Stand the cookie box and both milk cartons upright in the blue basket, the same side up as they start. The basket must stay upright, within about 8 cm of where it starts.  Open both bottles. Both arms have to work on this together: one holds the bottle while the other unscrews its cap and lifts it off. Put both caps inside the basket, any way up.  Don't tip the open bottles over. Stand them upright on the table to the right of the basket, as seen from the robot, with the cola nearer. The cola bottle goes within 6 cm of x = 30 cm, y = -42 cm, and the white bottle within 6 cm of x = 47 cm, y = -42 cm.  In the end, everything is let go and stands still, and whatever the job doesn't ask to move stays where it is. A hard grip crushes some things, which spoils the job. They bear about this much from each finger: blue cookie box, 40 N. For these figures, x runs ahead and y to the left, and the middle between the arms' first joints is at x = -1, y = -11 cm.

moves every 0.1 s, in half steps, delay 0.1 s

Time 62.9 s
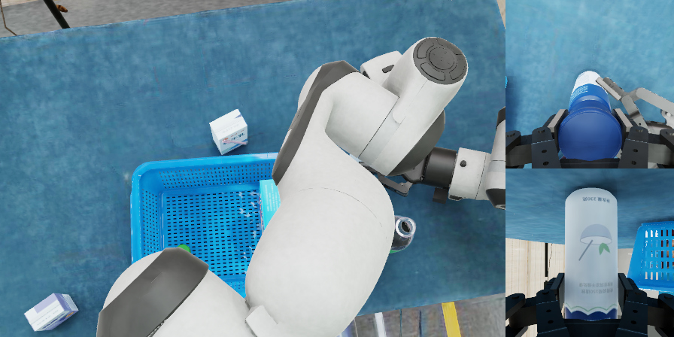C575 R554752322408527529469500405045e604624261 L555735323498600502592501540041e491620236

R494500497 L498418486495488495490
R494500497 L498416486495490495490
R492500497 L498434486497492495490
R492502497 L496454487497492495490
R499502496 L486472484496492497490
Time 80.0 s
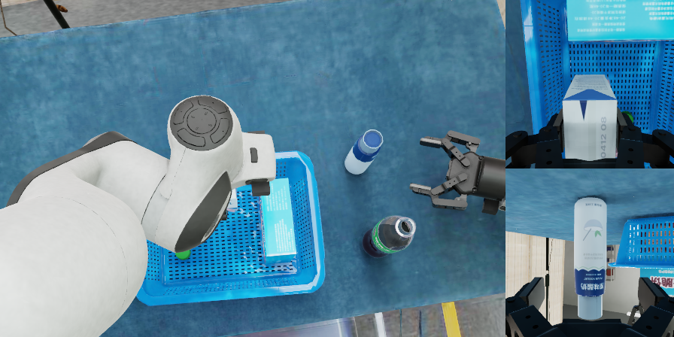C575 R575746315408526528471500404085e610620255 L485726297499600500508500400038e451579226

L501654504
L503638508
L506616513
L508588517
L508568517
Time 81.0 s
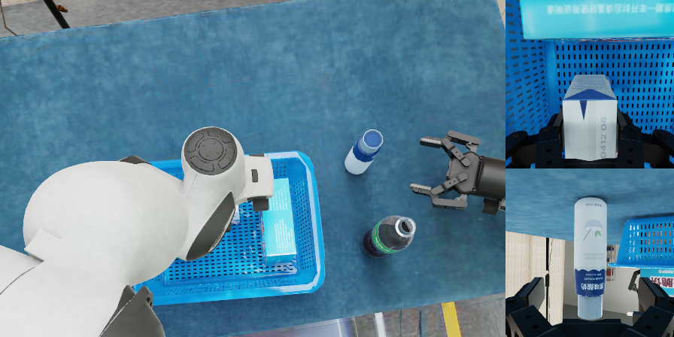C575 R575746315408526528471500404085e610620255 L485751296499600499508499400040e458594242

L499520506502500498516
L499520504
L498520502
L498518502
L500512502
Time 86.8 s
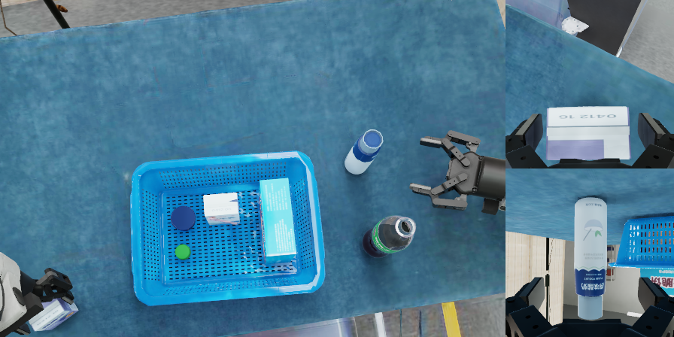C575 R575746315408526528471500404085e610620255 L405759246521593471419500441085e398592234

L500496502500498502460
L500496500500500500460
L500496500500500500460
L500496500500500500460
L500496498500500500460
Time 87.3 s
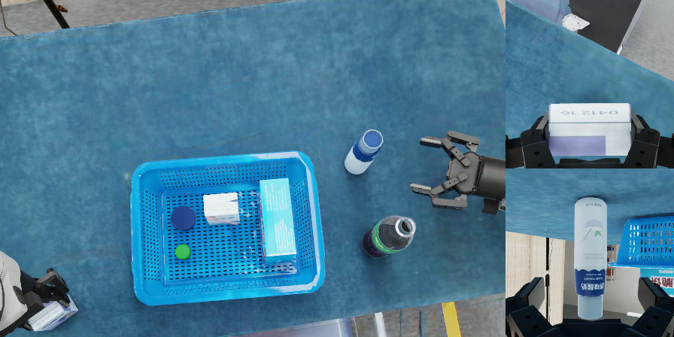C575 R575746315408526528471500404085e610620255 L405759246521593471420500440060e399591233

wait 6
L500480498
L500464498
L502432500
L504402499
L520364499500508500490
L535334497500514500490
L570330504500524500490
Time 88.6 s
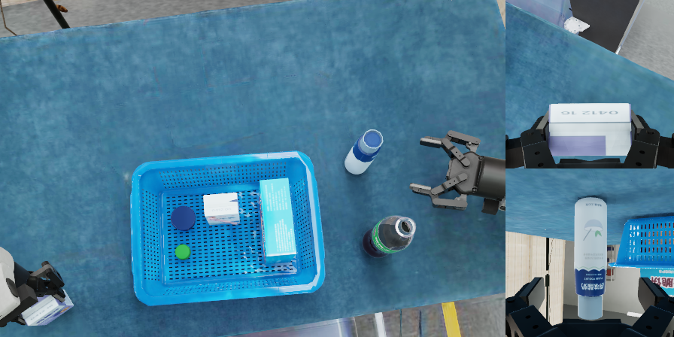C575 R575746315408526528471500404085e610620255 L405747250520593470418499443060e406583226

L598336508502530500490
L629372517502534500490
L648406522502534500490
L662442528500532498490
L667464532499528496490
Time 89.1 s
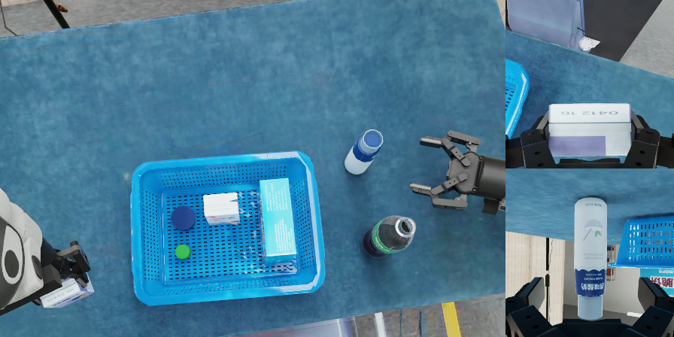C575 R575746315408526528471500404085e610620255 L427725257512594468408498461060e426570211

L668476537499524496490
L669478547497522493490
L670480553497522493490
L676484556495522491490
L672490555493522491490
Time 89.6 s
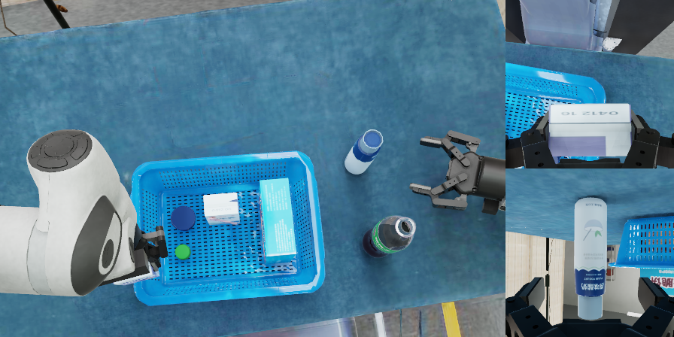C575 R575746315408526528471500404085e610620255 L457720265505595469403497477060e435570212

L664496554491522493490
L629522543489522494490
L600548535489520494490
L560560519489512494490
L531564509489506492490
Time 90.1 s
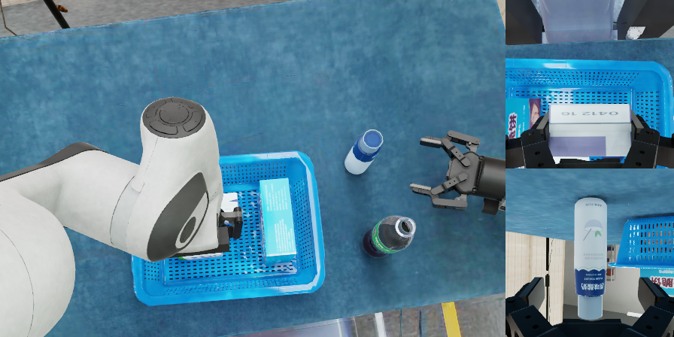C575 R575746315408526528471500404085e610620255 L480722273500595468400497491059e436575223

L511546506491502493490
L505528507495500495490
L505510507
L507500507
L509498505
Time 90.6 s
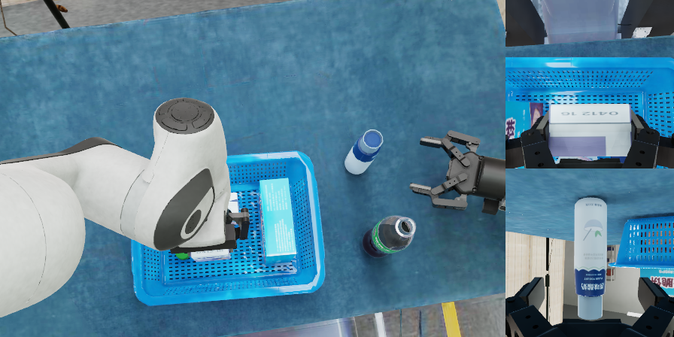C575 R575746315408526528471500404085e610620255 L481728273502594465400499491060e435580231

L508498503
L506498501
L504500499
L504500499
L503500496
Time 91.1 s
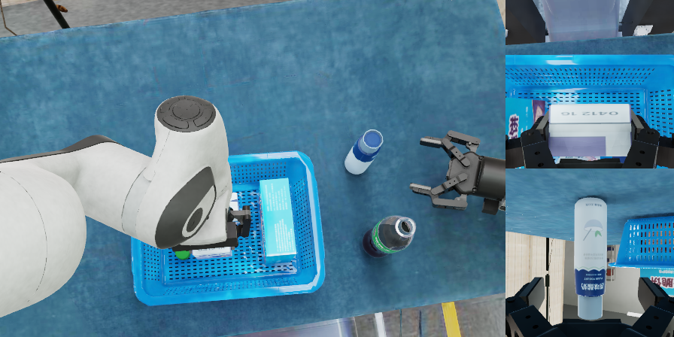C575 R575746315408526528471500404085e610620255 L482728273502594465400499491060e435580232

hold
hold
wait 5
L496520497
L495542493
L495578495
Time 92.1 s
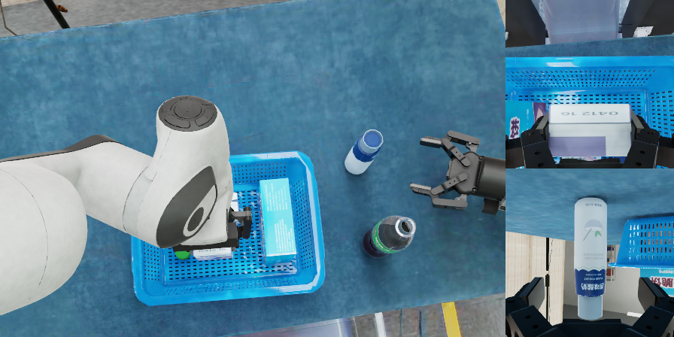C575 R575746315408526528471500404085e610620255 L482729273502593464400499492060e435582234

L496608497
L498630500
L504638501
L510620503
L509598507
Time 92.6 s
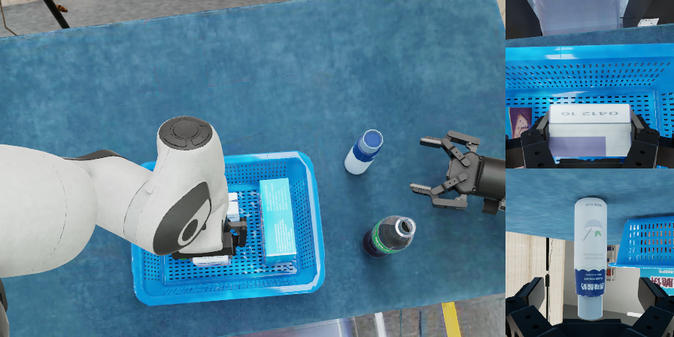C575 R575746315408526528471500404085e610620255 L480746271503593463400501493060e434590244

L508570511
L504550513505498505490
L502526514507500505490
L500512512507500505490
L498504512507498505517
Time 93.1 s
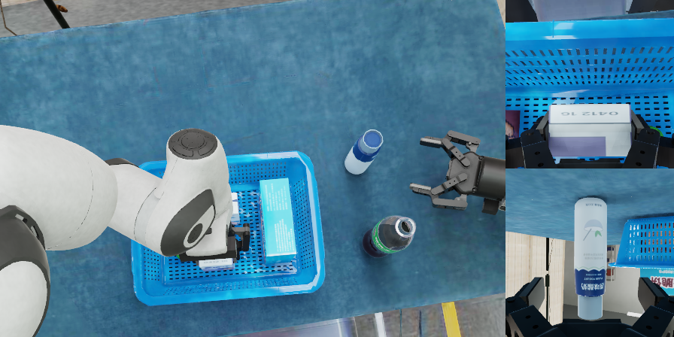C575 R575746315408526528471500404085e610620255 L482758271504592461400501493060e435601253

L498504512508498503517
L498504512508498503517
L498504512508498503514
L497504506505500505500
hold
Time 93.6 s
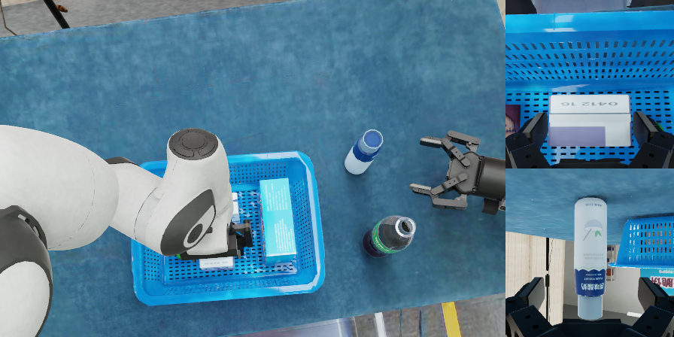C575 R575746315408526528471500404085e610620255 L482758272504593463400501492076e436601253

hold
hold
hold
L496498499
L496498499
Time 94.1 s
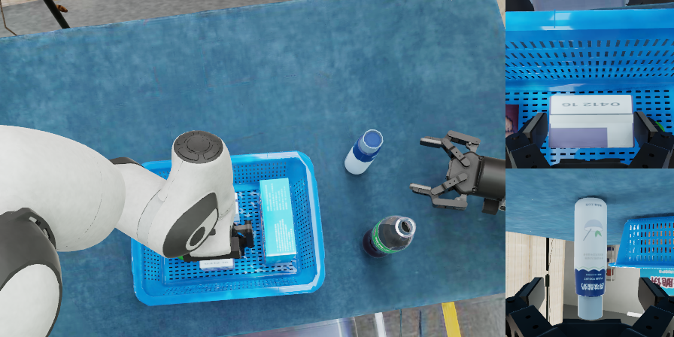C575 R575746315408526528471500404085e610620255 L482759272502593464400499493076e437601252

hold
L498476500
L500454500
L496410499502496498500
L493368495502494500500
L473328492510484501500
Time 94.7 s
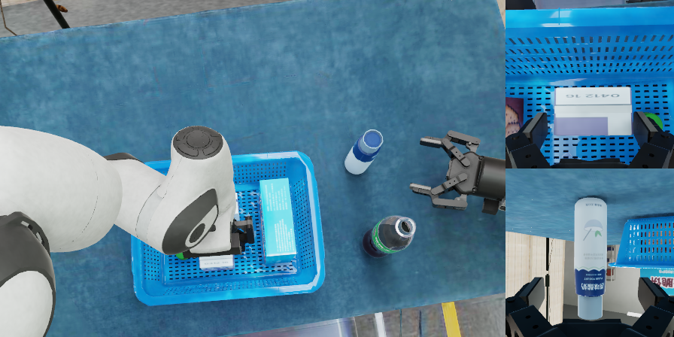C575 R575746315408526528471500404085e610620255 L483752275503594466400500492076e436595247

L455304491516476504500
L425300491521472505509
L400304492523470509509
L376322494523472509509
L363338500523472511500
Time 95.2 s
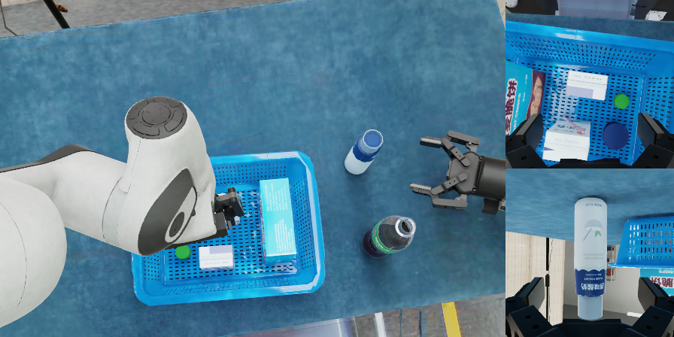C575 R575746315408526528471500404085e610620255 L474719281507598479404501474085e436575221

L358352506523472511500
L359362510523472509500
L367372511521472509500
L377380510519474507500
L407406503516480504500
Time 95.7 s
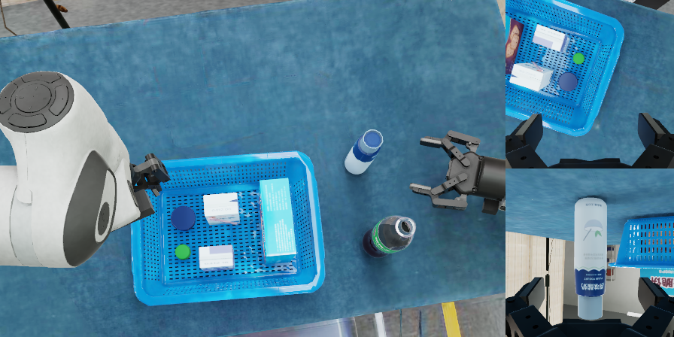C575 R575746315408526528471500404085e610620255 L447692287500600495411498455085e443567191

L434430498510486501500
L467464489504494499500
L490488484
L503502482
L507506483497502495500
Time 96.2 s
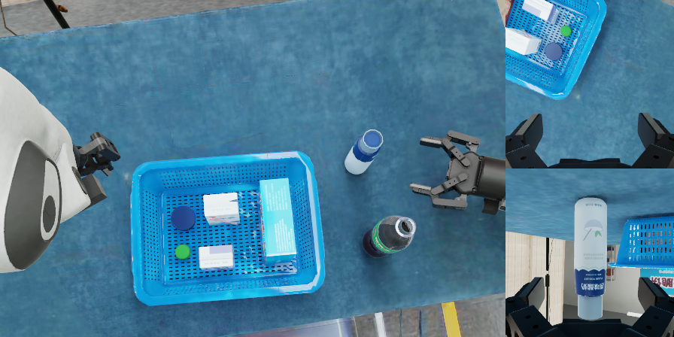C575 R575746315408526528471500404085e610620255 L438683289498600501414498449085e446567182

L507506483497502495500
L506504485
L504502488
L501498492
L501496496
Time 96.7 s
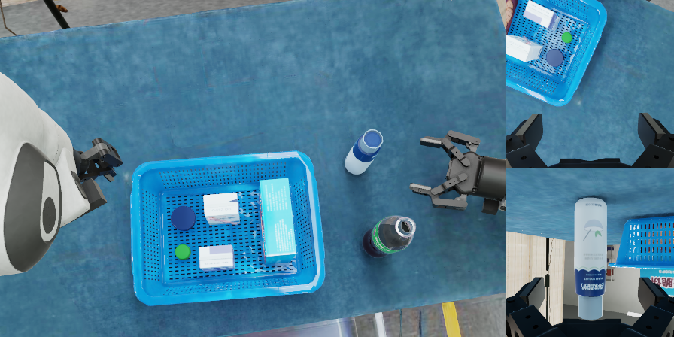C575 R575746315408526528471500404085e610620255 L439684287500600499413500450085e446567182

L500496498
hold
hold
hold
hold
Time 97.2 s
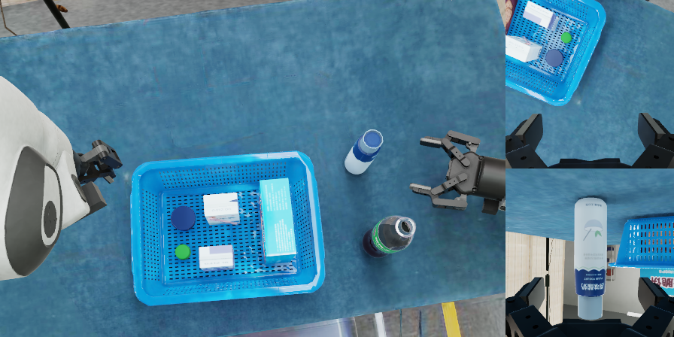C575 R575746315408526528471500404085e610620255 L439683287499600500413499450085e447567181

hold
hold
hold
hold
hold
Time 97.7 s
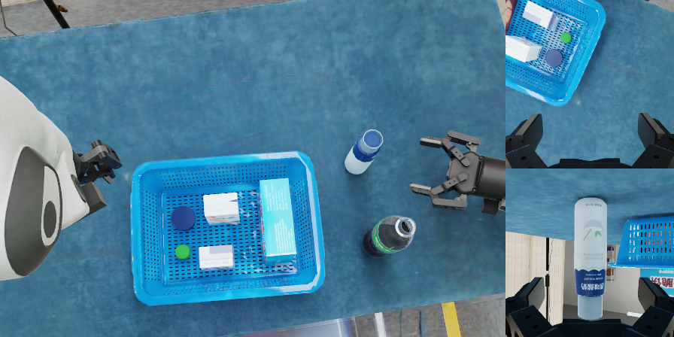C575 R575746315408526528471500404085e610620255 L439684287499600500413499450085e447567181

hold
hold
hold
hold
hold
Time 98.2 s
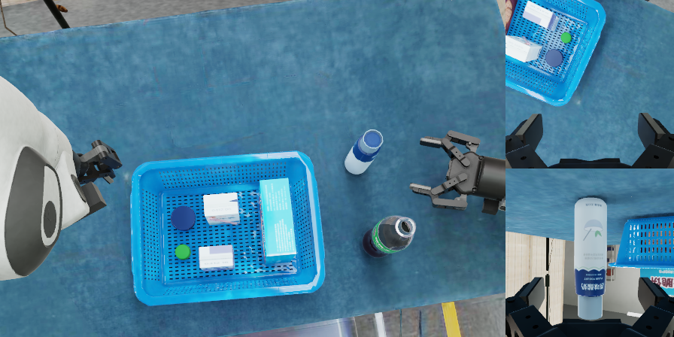C575 R575746315408526528471500404085e610620255 L439684287499600500413499450085e447567181

hold
hold
hold
hold
hold
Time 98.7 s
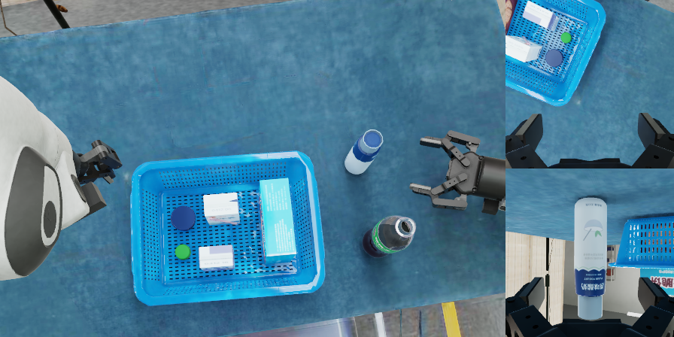C575 R575746315408526528471500404085e610620255 L439684287499600500413499450085e447567181

done
